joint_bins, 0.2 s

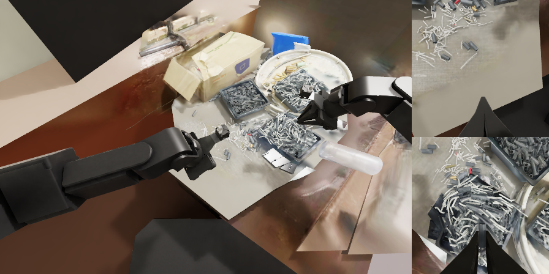R joints -33 46 37 -77 -42 56 52, 552 -273 130, 19 40 -90, 94 -32 6, 8. L joints 32 -31 -72 113 38 11 -67, 417 26 124, 21 -38 -90, -88 -48 -1, 0. Torso joints 180. Base. Camera 217 25 602, 50 0 -86, 1 -100 0

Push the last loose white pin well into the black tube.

128 126 129 131 131 129 127 6 128 128 128 128 128 128 128 0 128 128 128 128
